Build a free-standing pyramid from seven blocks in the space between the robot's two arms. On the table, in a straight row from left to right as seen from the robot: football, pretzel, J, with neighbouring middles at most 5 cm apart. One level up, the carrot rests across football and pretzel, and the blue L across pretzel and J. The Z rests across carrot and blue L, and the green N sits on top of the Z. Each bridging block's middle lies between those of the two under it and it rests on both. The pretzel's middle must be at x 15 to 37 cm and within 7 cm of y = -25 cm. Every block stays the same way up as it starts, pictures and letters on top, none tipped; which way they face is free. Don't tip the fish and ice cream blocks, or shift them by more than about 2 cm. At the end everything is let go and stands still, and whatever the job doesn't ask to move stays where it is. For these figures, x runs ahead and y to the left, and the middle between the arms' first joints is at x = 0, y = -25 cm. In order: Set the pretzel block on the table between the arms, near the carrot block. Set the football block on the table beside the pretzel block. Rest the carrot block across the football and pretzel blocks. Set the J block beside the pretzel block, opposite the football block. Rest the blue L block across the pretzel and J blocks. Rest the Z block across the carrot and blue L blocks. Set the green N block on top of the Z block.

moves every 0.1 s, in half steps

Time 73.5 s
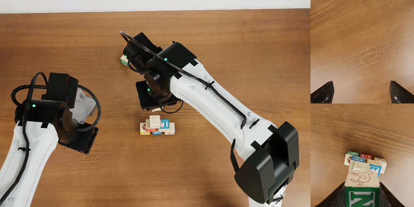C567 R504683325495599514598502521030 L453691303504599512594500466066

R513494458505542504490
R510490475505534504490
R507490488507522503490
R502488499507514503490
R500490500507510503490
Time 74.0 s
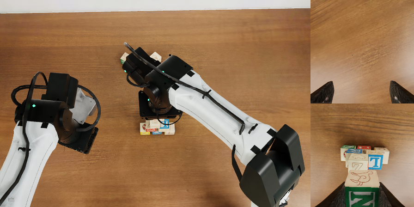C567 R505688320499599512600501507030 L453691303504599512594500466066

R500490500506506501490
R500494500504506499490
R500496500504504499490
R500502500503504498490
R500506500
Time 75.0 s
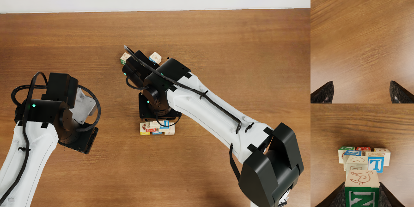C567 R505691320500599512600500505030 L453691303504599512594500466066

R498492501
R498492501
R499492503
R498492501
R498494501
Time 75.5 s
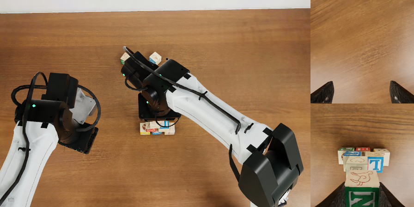C567 R505691320501599513600499504030 L453691303504599512594500466066

R498494501
R498494501
R498494501
R498494501
R494500499
R492508498503500505490
R492508498
R503508493
R506500494
R504500495
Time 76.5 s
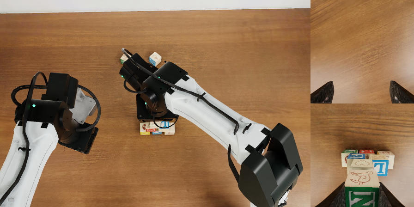C567 R503692321499599514600500504030 L453691303504599512594500466066

R504498495
R504500495
R504506495499500498490
R502516496496500498490
R501514497
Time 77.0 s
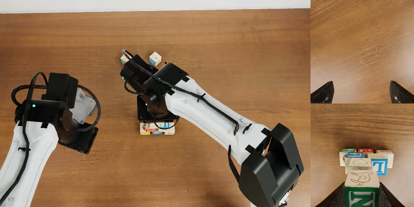C567 R504693320500599514600500504030 L453691303504599512594500466066

R499512498
R499512498498500497537
R499512498498500497537
R500510500498500497521
R500510500
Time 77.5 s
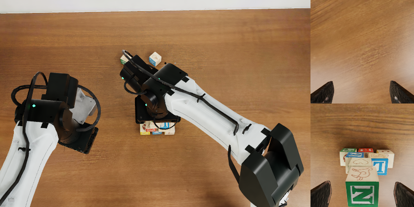C567 R504693320499599514600500504066 L453691303504599512594500466066

R492474510501500502500
R483438518506500506500
R483400504515500509500
R486380483524500511500
R504398452527500509500
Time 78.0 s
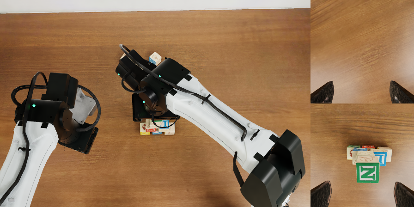C567 R502682318498598518600501505066 L453691303504599512594500466066

R514408441532502512500
R527436442528506510500
R524478446523508502500
R516504456519508497500
R511514462517506496500
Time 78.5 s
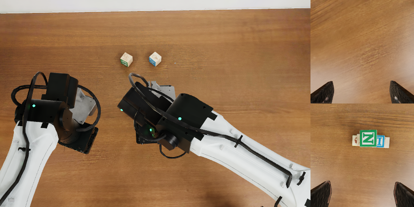C567 R504674305493594534600505507066 L453691303504599512594500466066

R511506476515506497500
R511502488513506498500
R508504495512506497500
R507508496509506496500
R506508494508504495500
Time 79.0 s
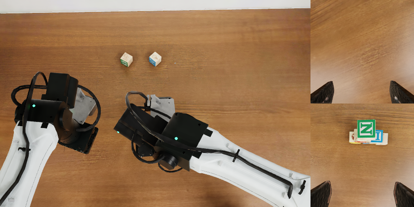C567 R504676301496592539600502505066 L453691303504599512594500466066

R505508497508504497500
R504510495508502497500
R507510496507502496500
R505502497507502496500
R504496502506502498500
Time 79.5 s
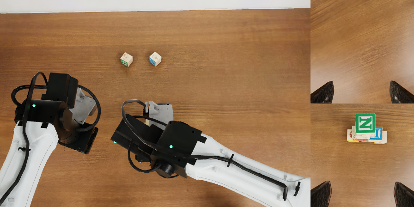C567 R504679299499591541600499505066 L453691303504599512594500466066

R505496504
R505496504
R505498504
R504498502
R504496502
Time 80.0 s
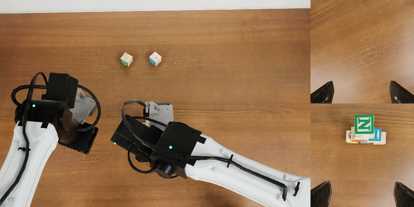C567 R505679299500591542600498505066 L453691303504599512594500466066

R503496501
R501496502
hold
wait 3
R490488514496500505500
R479476530492500510500
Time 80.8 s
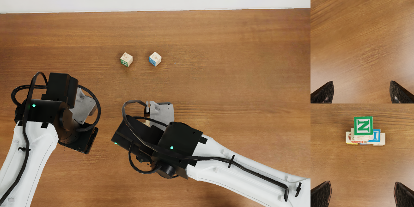C567 R504678300499590543600500504066 L453691303504599512594500466066

R476484554478498510500
R479504574463496502500
R484536575453492497500
R480548568448488498500
R477534539462488504500
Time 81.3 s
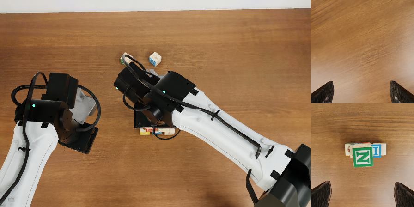C567 R504680315501597523600499500066 L453691303504599512594500466066

R477530534467488507500
R480528532468490506500
R480532539467490505500
R487530528473492503500
R489530509482492505500
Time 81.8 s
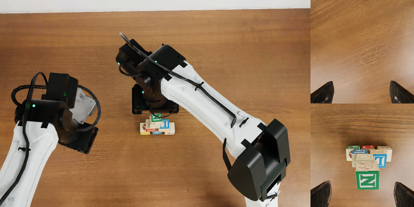C567 R502685322500600507600500502066 L453691303504599512594500466066

R493526497486494504500
R499528491487496502500
R502532492487498499500
R505536492487498499500
R503536493487498499500
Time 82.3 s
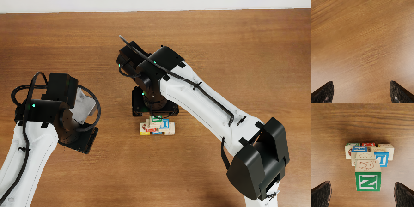C567 R502688321500600504600500503066 L453691303504599512594500466066

R505536492487498499500
R503534493489498498500
R502530496490498499500
R501524497490498499500
R501522497491498501500
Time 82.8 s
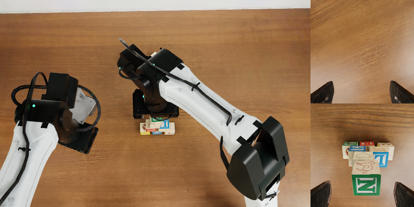C567 R503690320501600503600499504066 L453691303504599512594500466066

R501520497491498501500
R501520497491498501500
R501518497491498501500
R502518499493498500500
R502516499494498499500
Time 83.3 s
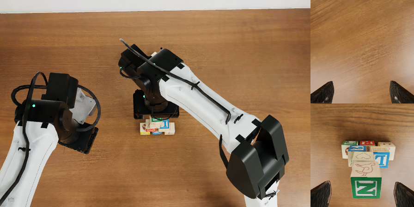C567 R503691320501600501600499504066 L453691303504599512594500466066

R499510498
R499504498
R500502500
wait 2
R501518502
R501538502
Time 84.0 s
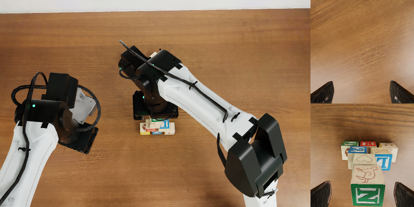C567 R503694320500600500600500505066 L453691303504599512594500466066

R504552499
R506554498
R506538498
R504522499
R503508501
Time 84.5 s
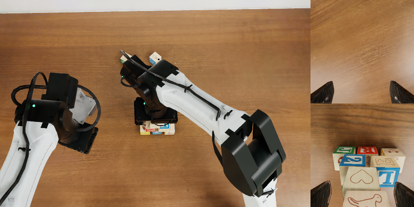C567 R503703320501600499600499505066 L453691303504599512594500466066

hold
hold
hold
hold
hold
R500500500500500500460
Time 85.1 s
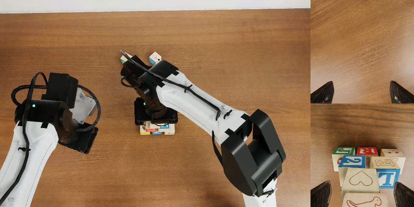C567 R503703320501600499600499505055 L453691303504599512594500466066

R500500500500500500460
R500500500500500500476
R500500500500500500490
R500500500500500500491
R500500500500500500491
R498468504507500507490
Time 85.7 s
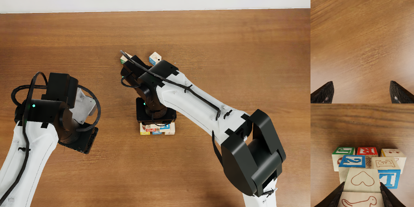C567 R503703320501600499600499505031 L453691303504599512594500466066

R494436506513500513490
R494424506517500515490
R493416507518500517490
R499430506516500513490
R505446504512500511490
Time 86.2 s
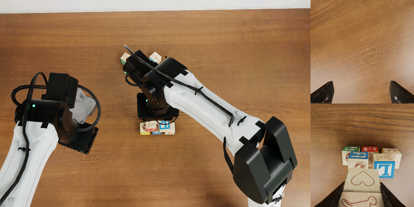C567 R503695320495600505600504505031 L453691303504599512594500466066

R508470502506500506490
R510484501
R504492499501500502490
R502494499
R500494500500500500490
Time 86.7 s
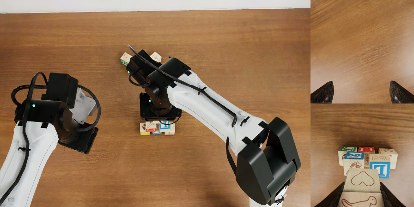C567 R505696321496600505600504505031 L453691303504599512594500466066

R499500498
R500506500499500498490
R502510499496500498490
R502510499
R499506498
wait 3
R501508497495500496490
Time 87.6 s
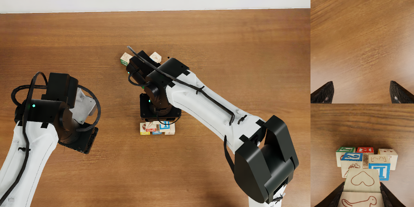C567 R505697321497600504600503504031 L453691303504599512594500466066

R501518494491500494490
R499518498494500494490
R495508503
R493494504
R495492503
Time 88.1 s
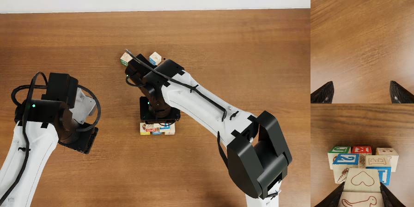C567 R506702320500600500600500504031 L453691303504599512594500466066

R495492503
R495492503
R495492503
R495492503
R497502502500500500490
R497510499496500498490
R497510499
R495506503
R495500503501500502540
R495500503501500502540
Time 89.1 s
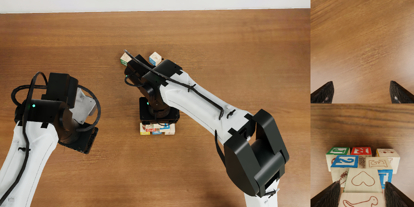C567 R506703320501600499600499504058 L453691303504599512594500466066

R498498501500500500537
R497498499500500500516
R486462512506500506507
R478424524512500511500
R483390504522500512500
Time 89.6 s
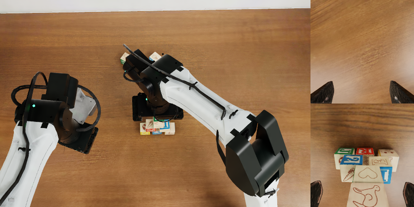C567 R504699321500600500600500504084 L453691303504599512594500466066

R494374476531500511500
R507362438540502507500
R515358416549504509500
R526410416543508503500
R531460434534510497500
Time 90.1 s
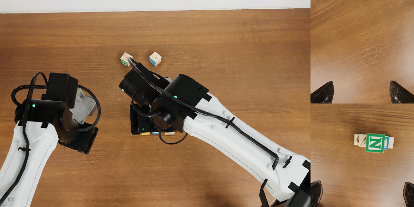C567 R503674308491597524599507509084 L453691303504599512594500466066

R528494455527512494500
R524502467523512495500
R519504478522510497500
R516502487521510499500
R515506490518508495500
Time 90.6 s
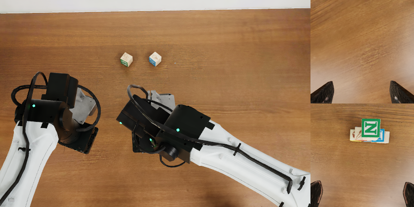C567 R505676302495594534600503507084 L453691303504599512594500466066

R514508493516508495500
R512506492517506496500
R512504492515506497500
R512504492515506497500
R512498497513506498500
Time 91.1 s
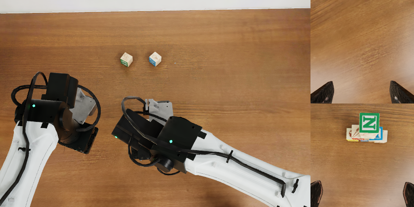C567 R505680300499592538600498506084 L453691303504599512594500466066

R512494500511504502500
R513492501509504503500
R512492500508504502500
R512490500508504502500
R512492500508504502500
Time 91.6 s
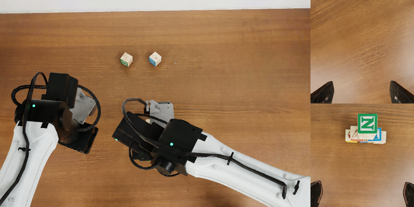C567 R505679300499591541600499505084 L453691303504599512594500466066

R509492499506502501500
R504496499
hold
hold
hold
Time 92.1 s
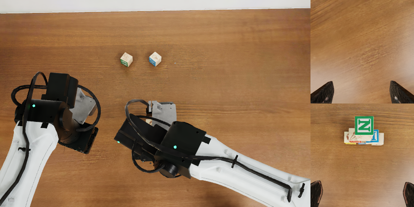C567 R506679300499590543600499504084 L453691303504599512594500466066

hold
hold
hold
hold
hold
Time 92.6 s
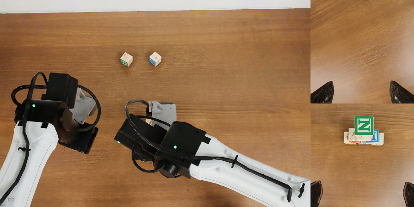C567 R506679300499590543600499504084 L453691303504599512594500466066

hold
hold
hold
hold
hold
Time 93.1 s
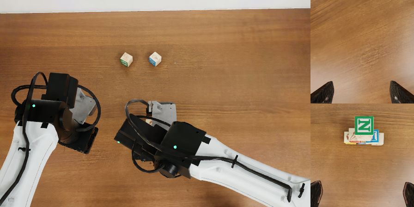C567 R506679300499590543600499504084 L453691303504599512594500466066

done
